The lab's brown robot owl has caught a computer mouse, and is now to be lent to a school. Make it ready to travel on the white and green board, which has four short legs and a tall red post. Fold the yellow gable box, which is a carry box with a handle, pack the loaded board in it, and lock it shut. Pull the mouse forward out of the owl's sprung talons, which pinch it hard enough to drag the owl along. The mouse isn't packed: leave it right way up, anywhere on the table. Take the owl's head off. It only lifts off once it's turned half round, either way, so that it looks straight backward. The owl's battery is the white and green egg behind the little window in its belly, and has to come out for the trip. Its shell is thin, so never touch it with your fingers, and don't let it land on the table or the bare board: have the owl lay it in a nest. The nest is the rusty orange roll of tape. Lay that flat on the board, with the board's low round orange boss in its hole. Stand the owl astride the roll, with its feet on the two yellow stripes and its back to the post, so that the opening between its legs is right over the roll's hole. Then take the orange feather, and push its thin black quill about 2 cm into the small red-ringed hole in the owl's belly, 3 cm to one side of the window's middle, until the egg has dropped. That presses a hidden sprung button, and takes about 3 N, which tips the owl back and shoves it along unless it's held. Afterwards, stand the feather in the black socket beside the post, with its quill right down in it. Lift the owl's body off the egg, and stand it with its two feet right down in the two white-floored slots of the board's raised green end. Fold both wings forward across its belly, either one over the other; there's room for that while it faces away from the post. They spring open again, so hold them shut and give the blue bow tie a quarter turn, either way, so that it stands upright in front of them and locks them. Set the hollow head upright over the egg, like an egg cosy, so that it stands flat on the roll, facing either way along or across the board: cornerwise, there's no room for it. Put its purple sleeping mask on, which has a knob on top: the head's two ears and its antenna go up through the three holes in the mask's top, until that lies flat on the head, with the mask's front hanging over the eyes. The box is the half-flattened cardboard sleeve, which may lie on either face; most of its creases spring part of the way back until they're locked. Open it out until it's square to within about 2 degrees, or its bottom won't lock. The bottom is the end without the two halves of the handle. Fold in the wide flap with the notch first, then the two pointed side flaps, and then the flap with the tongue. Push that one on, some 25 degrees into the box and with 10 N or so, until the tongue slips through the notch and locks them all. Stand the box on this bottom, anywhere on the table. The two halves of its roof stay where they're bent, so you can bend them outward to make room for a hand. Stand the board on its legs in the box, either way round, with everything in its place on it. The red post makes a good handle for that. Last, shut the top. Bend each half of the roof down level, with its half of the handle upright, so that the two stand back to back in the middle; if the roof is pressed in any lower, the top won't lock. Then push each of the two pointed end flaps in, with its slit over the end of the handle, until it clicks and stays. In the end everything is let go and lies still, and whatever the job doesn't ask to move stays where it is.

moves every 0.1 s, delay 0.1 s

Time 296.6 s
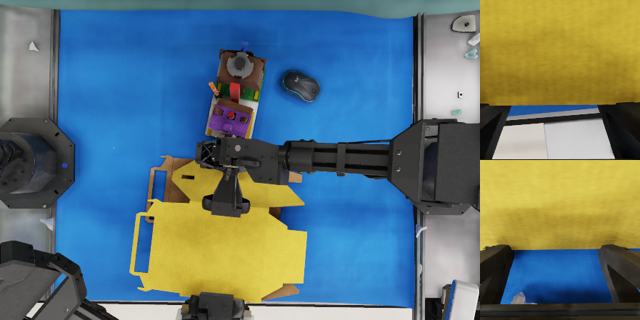C589 R501679255497600499401497512064 L490668180500596527600503491063

R500504487497499500500 L506492515
R500504487497498500500 L506492515
R501504487 L506496514
R501504489 L506497511
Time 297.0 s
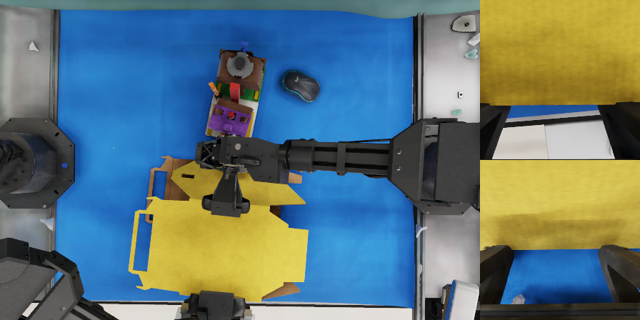C589 R501679254497600497401497512064 L490666182500596527600503491064

R501504488 L505498509
R501504489 L505498508
R501504489 L504499508
R501504490 L504498508
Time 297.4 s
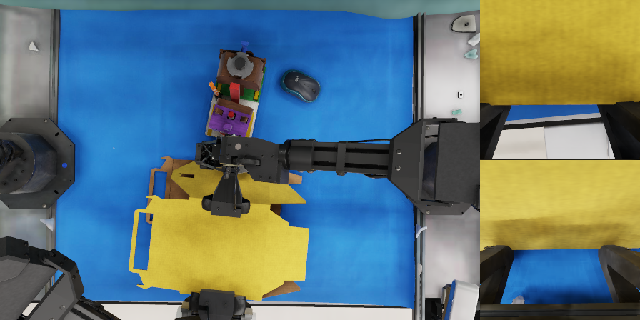C589 R501679254496600497401497511064 L490665182500596527600503491064

R501504490 L505498508
R501504490 L505498508
R501504490 L505498508
R501504490 L505498507
R501504490 L505498508
R501504489 L504499508
R501504490 L505498508
R501504490 L505498508
R501504489 L505498507
R501504490 L505498507
R502505490 L505498507
R501504489 L505498507
R501504490 L505498507
R501504489 L505499507
R501504490 L505499507
R501504490 L504499506
R501504490 L504499506
R502505490 L504499506
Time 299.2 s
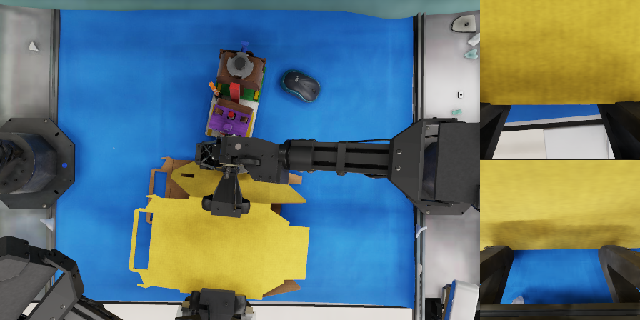C589 R501679254496600497401497511064 L490665183500596527600503491064

R501504489 L504499506
R501504490 L504498506
R501504490 L504499506
R501504490 L504499505
R501504490 L503499504
R501504490 L502499504
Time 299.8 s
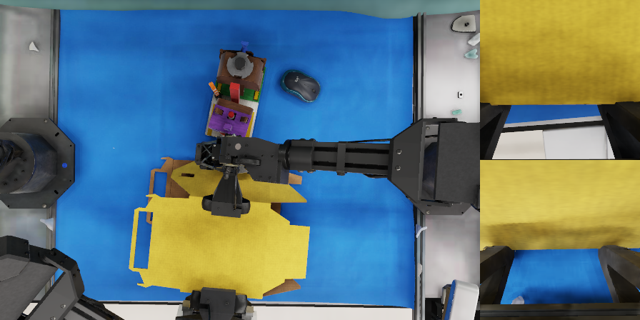C589 R501679254496600497401497511064 L491665183500596527600503491064

R501504489 L503499504
R501504490 L502499504
R501504489 L503499504
R501504489 L503499503
R501504489 L503498503
R501504490 L502499504
R501504490 L503499504
R501504490 L503499504
R501504490 L503499505
R501504490 L503499504
R501504487498499499500 L503497503500501500500
R501504485496500499500 L502495501
R501504482494500500500 L502492500
R500503481494499500500 L503492500
R501504482494499500500 L503491499
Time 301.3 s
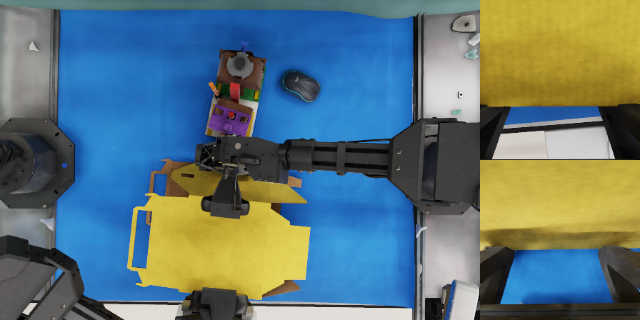C589 R500678252496600493401497512064 L491665183499596528599504490064

R501503482494499500500 L502492498
R502503483494499500500 L502492497
R502503484494499499500 L502492497
R502503485494499499500 L501492496
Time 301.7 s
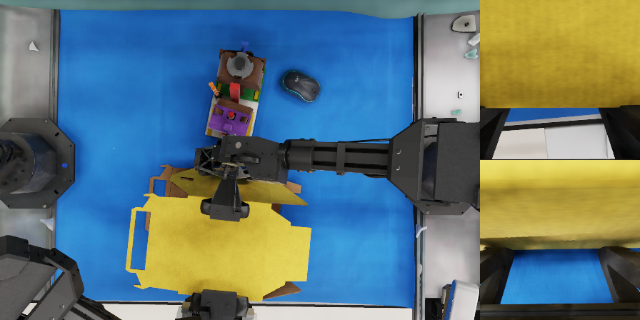C589 R500678249495599487401497512064 L491663183499596528599504490064

R502502485494499499500 L500493495
R502502486494499500500 L501493495
R501502487494499500500 L500493495
R502502490496499500500 L500494495
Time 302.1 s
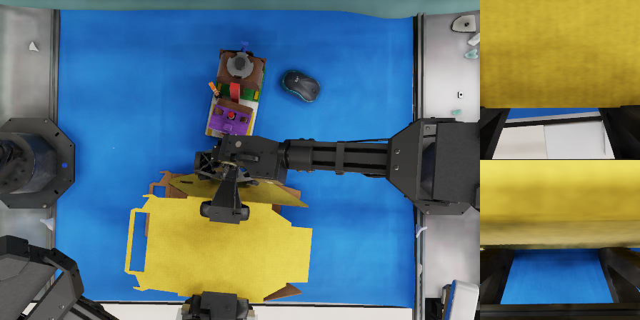C589 R500678245495598480401497512064 L491661183499596528600504491064

R502502493 L500496495
R503503496 L499498495
R503502496 L500497495
R503502497 L500497495
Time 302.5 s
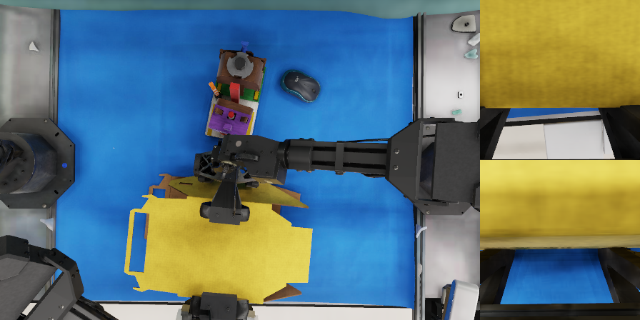C589 R500678244494597477401497512064 L491661183499596528600504491064

R503502496 L500497495
R503502497 L499498495
R503503497 L500498495
R503503498 L499498496
R503503497 L499498496
R502502497 L499498496
R503502497 L499498496
R503503497 L499498496
R503503498 L500498496
R503503498 L499499497
R502502497 L499498497
R503503497 L499500497
R502502497 L499499497
R503503497 L499499497
R502502497 L499498497
R503502497 L499499497
R503503498 L499500498
R502502498 L499499498
R502502497 L499500498
R503503497 L499499498
R503502497 L499499498
R503503497 L499499498
R502502498 L499500498
R503502498 L499499498
R503502498
R503502498
R503502498
R503502497
R503502497
R502502497
R503503498
R499503495497499499500 L498500499499499500500
R495502492494498499500 L496498498
R492502491493497500500 L495497497500498500500
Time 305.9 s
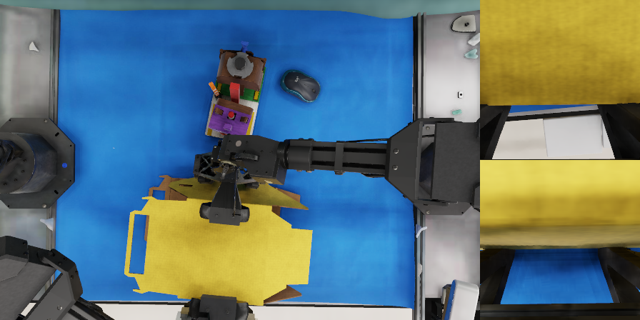C589 R499678243495597475401497511064 L491660182500596527600503491064

R490502491493497501500 L494499500
R489501492492498500500 L494500501501497500500
R488500492492498500500 L495499502500496500500
R488500492492498500500 L494500503501496501500
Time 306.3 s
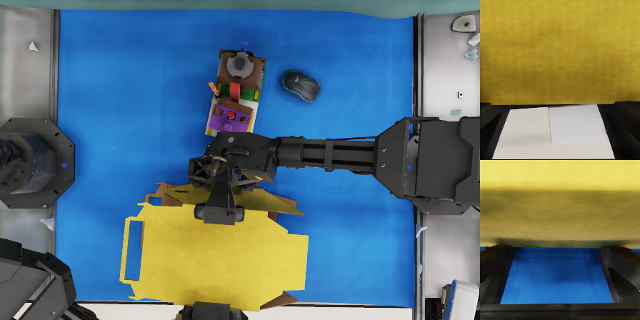C589 R496678239495594466400498508064 L489658179500597526600502492064

R489499493492497501500 L494501503501497501500
R490498493492498501500 L494501503501497501500
R490497495494498500500 L494502504501497501500
R491498495495498500500 L495502504501497501500
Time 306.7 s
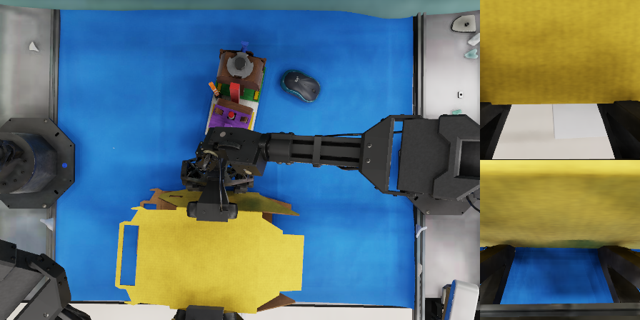C589 R493678237496590457400498506064 L487657178500597526600502495064

R492496496495498501500 L496503504501497501500
R492496496495499501500 L496503504501497501500
R492496497495499501500 L495503504501497501500
R493495498497499501500 L496503505
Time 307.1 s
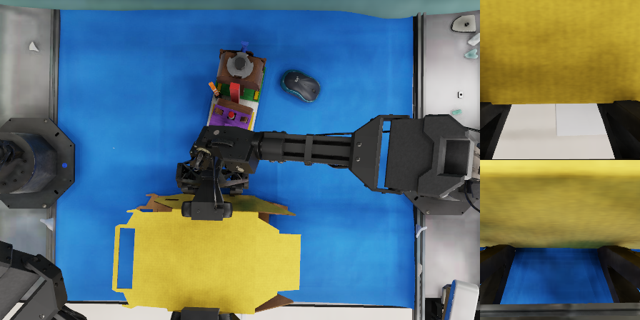C589 R490678235497587451400499504064 L486656178500597525600501497064

R495495501 L498504505
R497495501 L499505505
R497495502 L500505506
R497495502 L500504505
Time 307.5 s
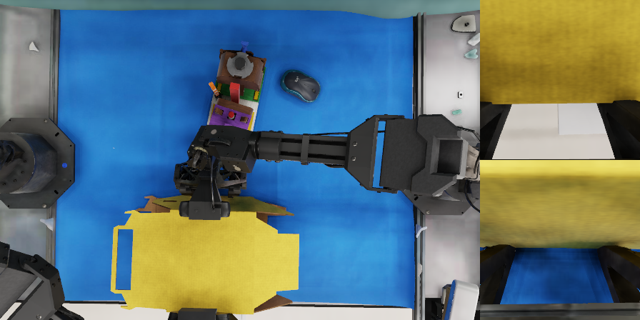C589 R490678234497586450400499503064 L485656178499597525600501498064

R496495502 L499505505
R497495502 L500505506
R497496502 L500505505
R497495502 L500505506
R498496502 L500506506
R497495502 L499506505
R498496502 L500505506
R497495502 L500505506
R498496502 L500505506
R497495502 L499505505
R497496502 L499505505
R497495502 L500504505
R498496502 L501504505
R497496502 L501504505
R498496502 L500503504
R498496502 L501502504
R498496502 L500503504
R498496502 L501503504
R497496503 L501503504
R497496502 L501503503
R498496502 L501503503
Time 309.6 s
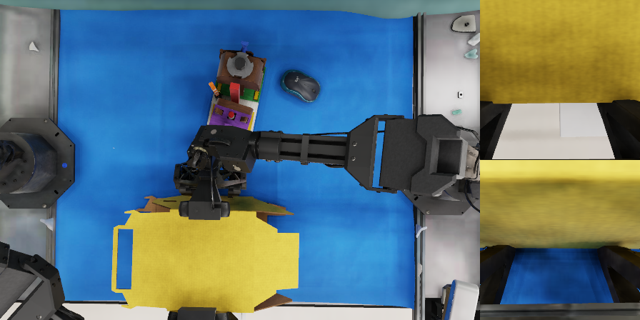C589 R490678234497586450400499503064 L484657178499597526600502498064

R498496502 L501503504
R498496502 L501504507
R498496502 L502505510
R497495502 L502505511
R497496502 L503504511
R498496502 L503503510
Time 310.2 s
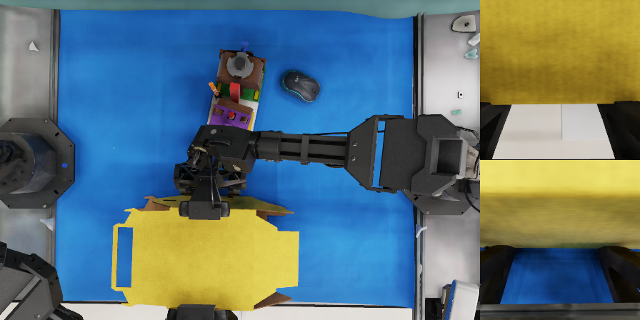C589 R489678234497586450400499503064 L484658179499597526600502498064

R499498501 L503502507
R499497501 L503502507
R498496501 L503502506
R499498502 L503502507
R499497502 L503502506
R499497501 L503502507
R499497501 L503502506
R499497501 L503502506
R498496502 L503502506
R498497501 L503502506
R499498502 L503502506
R499497501 L503502506
R499498501 L503502506
R498497501 L502502506
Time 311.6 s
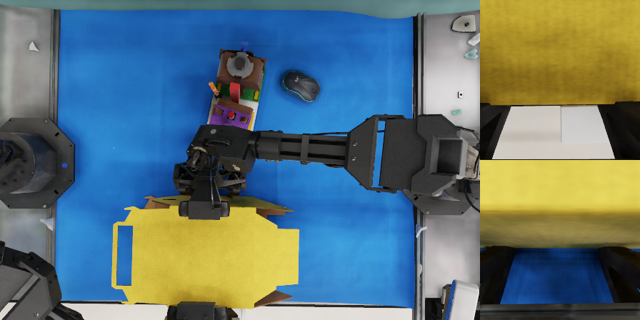C589 R489678234497586450400499503064 L484658180499597525600502498064

R499498501 L502502504
R499498501 L501502502
R499498501
R499498501
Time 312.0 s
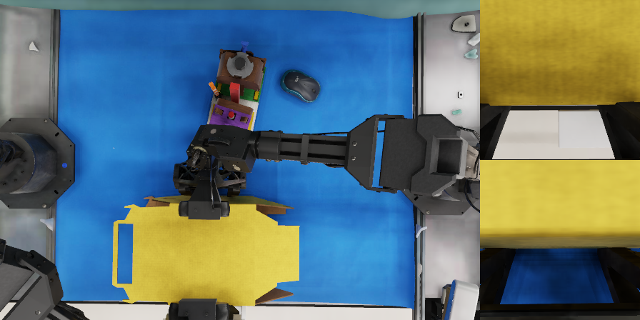C589 R489678234497586450400499503064 L485658181498597526600502499064

R499498501
R499498501 L500501503
R499498501 L500502506
R499498501 L501501505
R499498501 L500500502
R499498501
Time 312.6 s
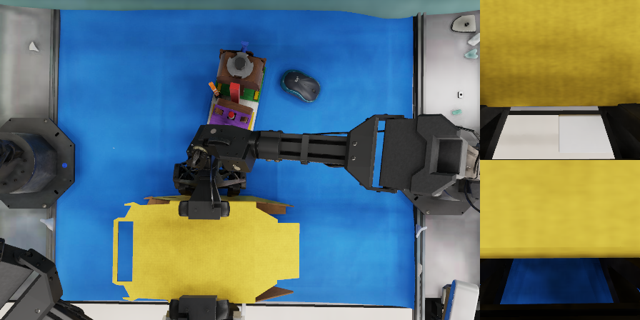C589 R489678234497586450400499503064 L485659182498597526600502499064

R499498501
R499498501
R499498501
R499498501
R499498501
R499498501
R499498501
R499498501
R498497501
R500498501
R499497501
R499498501
R499498501
R499498501
R499497500
R499498501
R499476504 L499484487498502500500
R499454508 L497468472496504499500
R498436510 L495456476489508497500
R497428512 L489455483485512496500
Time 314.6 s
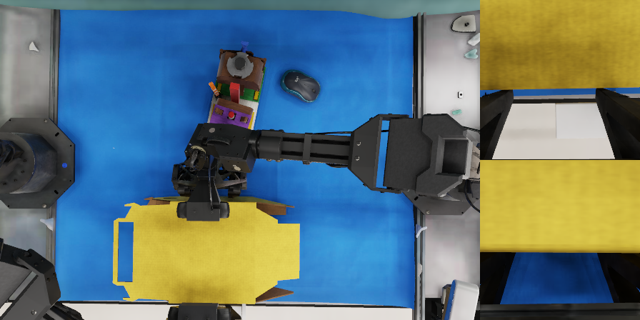C589 R490671234499586449400500502064 L485652180499597523600501497064

R501433511500506503500 L486453494482514495500
R504439510499512503500 L486453500481513494500
R509453506499517504493 L485458504482512494496
R514468503498519503493 L484463505483511493500
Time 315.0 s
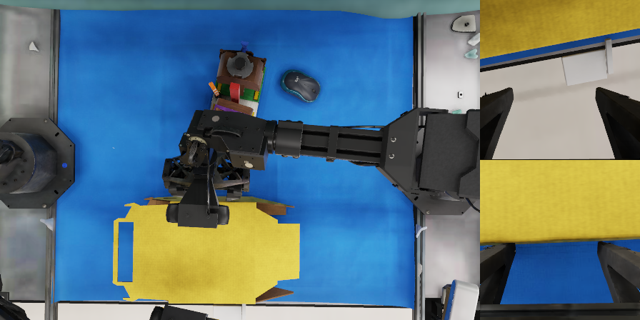C589 R490651236493586449400498509063 L481636179508600503598493481063

R511482503499515502495 L487477502488508495500
R515486502498516502494 L486478502488508494500
R520487501498519502494 L483476504487509493500
R516488502498515502500 L487482502489507495500
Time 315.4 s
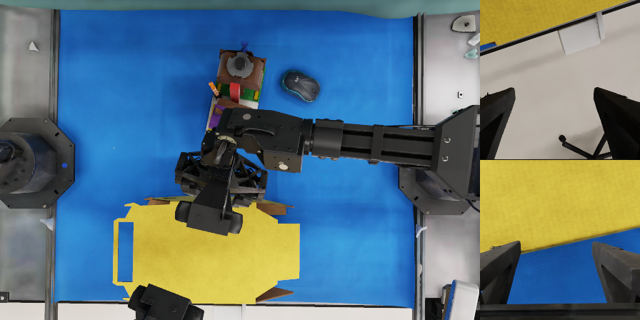C589 R496644234482584449404496528054 L477625182515598485594481471061

R520490501498516502494 L486481504489507493500
R526492499497519501495 L482482506488508491500
R520493500498515501500 L486486502490506493500
R524495497498515502494 L485485503490506492494
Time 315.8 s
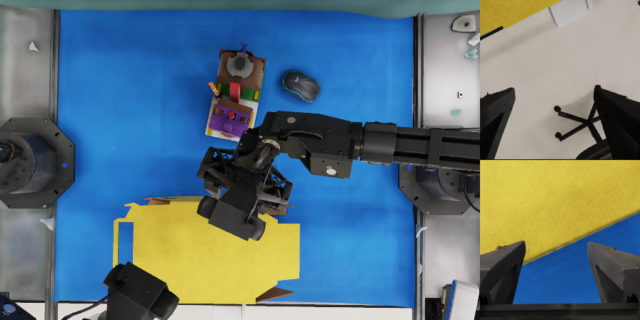C589 R503641234470583452411495546048 L471616185523593470588467466061

R530497495497518502494 L482486505489507490494
R537498492496521503490 L477481507486508486495
R540499490496521503493 L477482508486507485500
R529502492497514502500 L486492503491504491500
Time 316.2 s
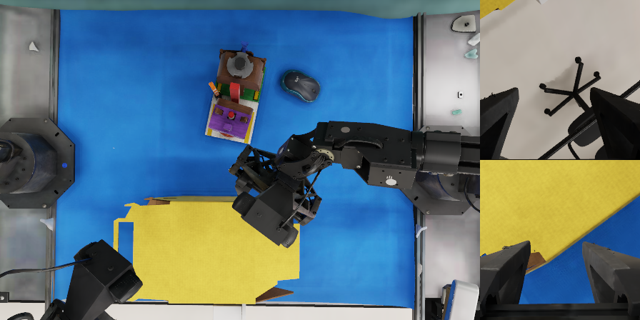C589 R513638231458580457424494564038 L464609189533583455579449464055

R528505492498513502493 L487495503492503491500
R533509492496516502493 L485496503492505489500
R528508494497513502500 L488496502493504491500
R529510492497513503492 L488497503493503490495
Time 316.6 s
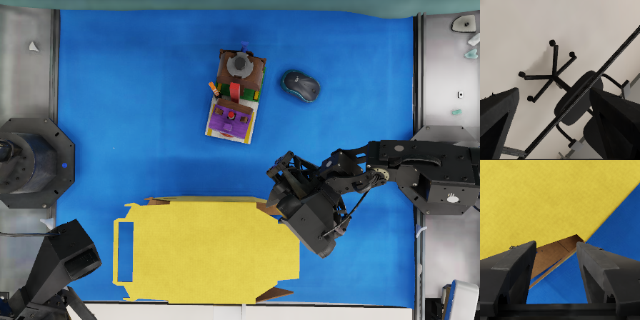C589 R524638228447576462436494577031 L458603193543572445567434467054

R533513491496516503493 L486499505492503489495
R529513492496513502500 L488500503493502491500
R529515489495512503490 L485506505494502490500
R531520488494514503490 L479513507494503489500
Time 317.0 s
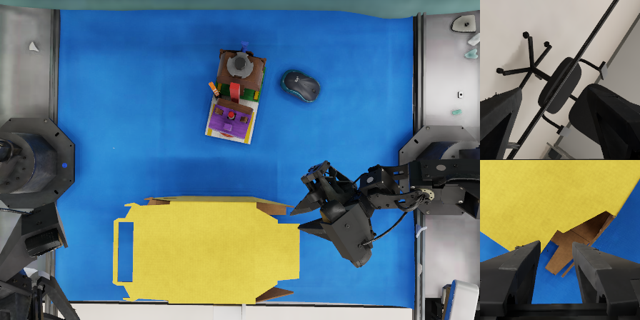C589 R534639224437571467449495586022 L451600196551559437555422471050

R528519488495512503494 L480513505494503490500
R525523483495511502492 L480514505494502491500
R523527480494512501492 L478514505495502490500
R521528478495511501500 L478514503495503490500
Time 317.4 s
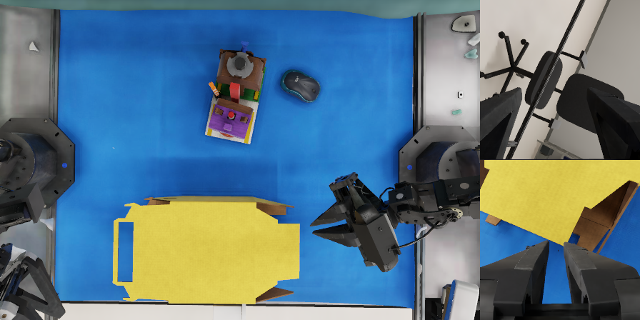C589 R543644218429564471463501593007 L443602201558545432541412476050

R512529475497509501496 L487497496495504491495
R503532474499510499500 L498480491495503492495
R498533472500509499500 L503469487494502493500
R494532472502509501500 L506463486494502492500
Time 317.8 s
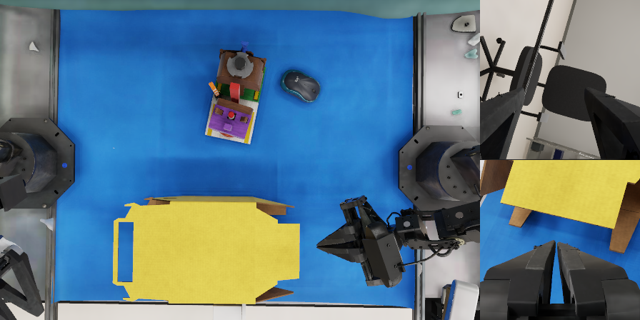C589 R546651208425561475475508596000 L437598202561532427527406482046

R490530471503509503500 L507459485494502491500
R489529470504508505500 L508458485494502491500
R493521481503505504500 L507473486496502495500
R493521483503506506500 L508474485497502495500
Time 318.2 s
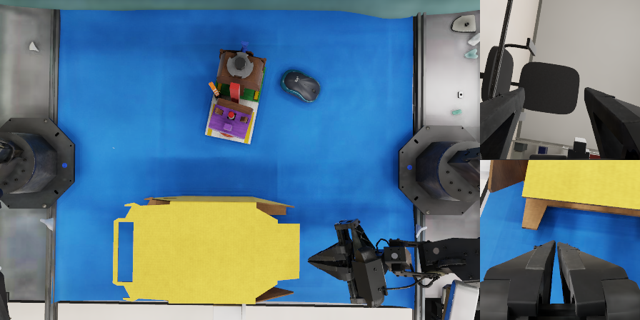C589 R544660197421559484485507599000 L437584200563517424515402489046

R491525484503508508500 L510470483496502494500
R491530479504509509500 L510462482495502492500
R495522485504505506500 L510475485497501496500
R494525489504507510500 L509478485497502495500
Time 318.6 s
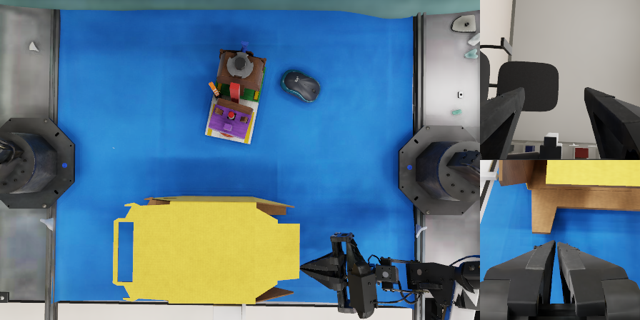C589 R541668191416553493495505600000 L437572198563506423505400496046

R492531490504510514500 L509476484497502493500
R495524492504507511500 L508498487499501497500
R499513495503502506500 L506525490503500502500
R499505501 L505544493506500505500
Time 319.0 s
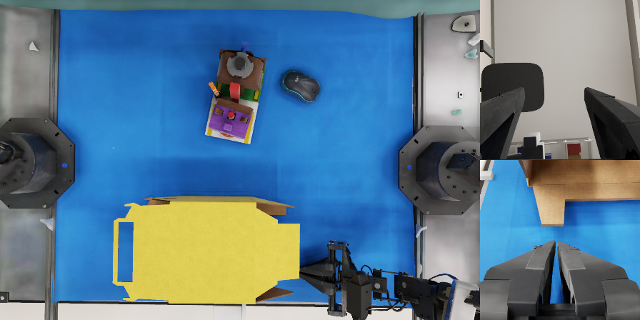C589 R538676187410543503505502600000 L437566197562498422496400499046

R500504503 L506537492505500505500
R500504503 L506537493505500505495
R500504503 L505541495506499506495
R500504503 L504550496507499507500
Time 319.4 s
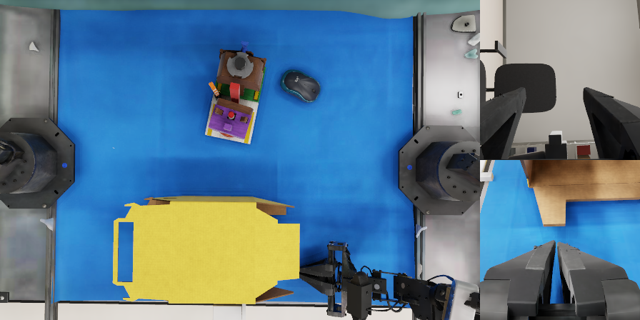C589 R538676186410543504505502600000 L436576198563503423498400495043

R500504503 L504538494506500505500
R500504503 L504538495506500505500
R500504503 L504543496507500505500
R500504503 L503550497508499506500
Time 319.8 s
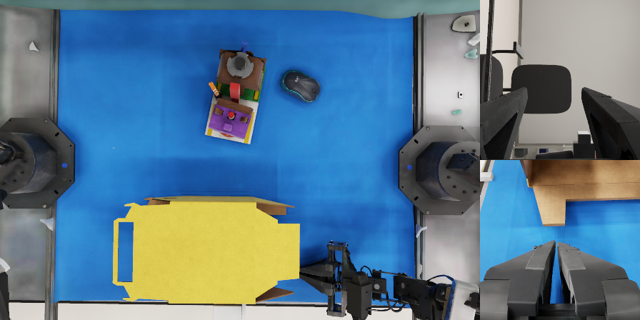C589 R538676187410542504505502600000 L435588200564509424502401490042

R500502502 L504536496505499505500
R501502502 L503537496506500506500
R501501502 L502541497506500506500
R501502503 L501549498507499506500
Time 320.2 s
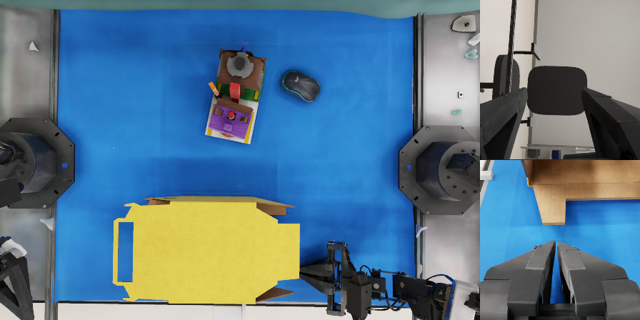C589 R538676187409542504505502600000 L434599201564515425505401485042

R500501502 L502537497506499505500
R500501502 L504534494506499503500
R501501503 L506536493507498502500
R501502502 L510517487505498499500
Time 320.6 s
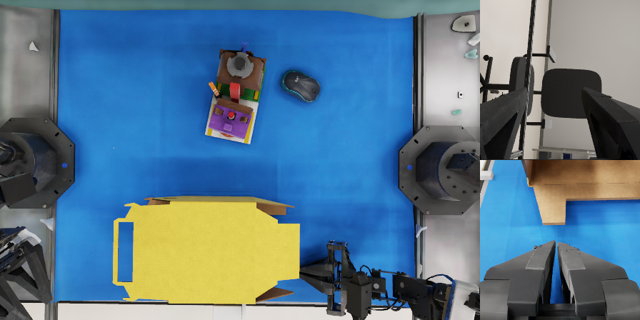C589 R538676187409542504505502600000 L434609202566519427507402481042

R501501502 L514495481503498496500
R500501502 L516477478501498494500
R500501502 L513481481501498496500
R500501502 L512487479503498495495
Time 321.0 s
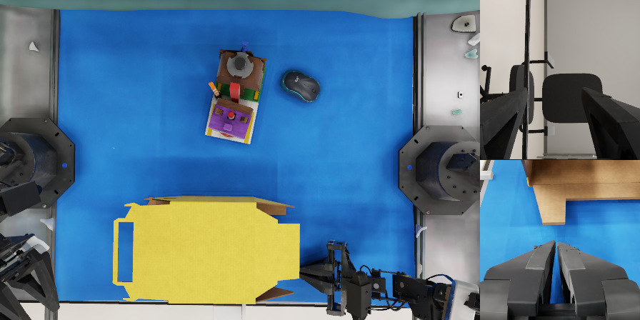C589 R538676187409542504505502600000 L437606199568514428499402480042

R501501502 L512498478506496497495
R501501502 L515497471508495495500
L515513468513493497500
R501501502 L514526468518492495500
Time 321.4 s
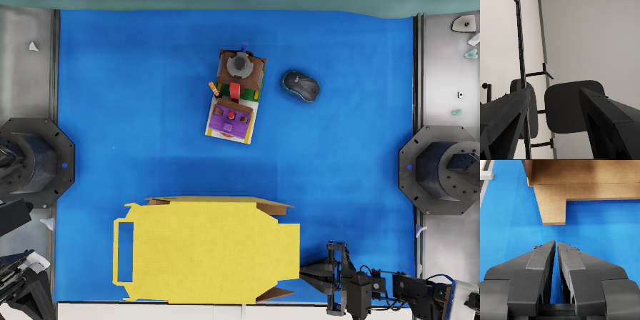C589 R538676187409542504505502600000 L440602194572511431490404474037

R500501502 L510535470522493495500
R500501502 L508537472523493495500
L508537476524493496500
L507537478524493496500
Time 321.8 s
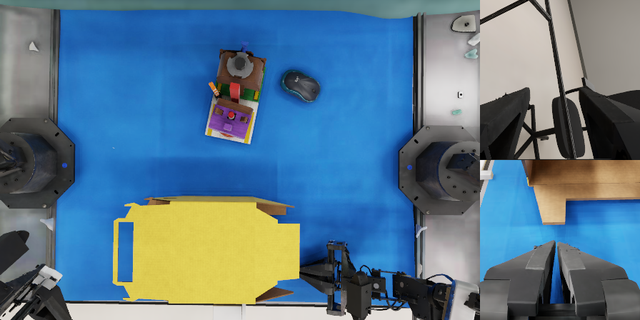C589 R538676187409542504505501600000 L443610186579520441486413453037

L505538480524493496500
R501501502 L504538481524493496500
L503538482524494496500
L503538484524494496500
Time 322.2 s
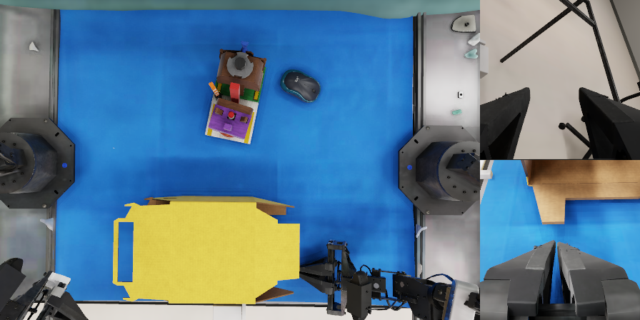C589 R538677187409542504505501600000 L444620182584529455487429431037

L502538485524494495500
L502538486525494495500
L501538488525494495500
L501539489524494496500
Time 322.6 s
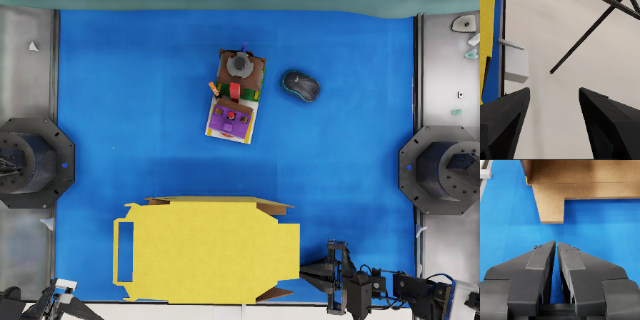C589 R538677187409542504505501600000 L446630178589534470489451414037

L500540490524494496500
L500540492525494495500
L500541494524494494500
L500542497523494493500
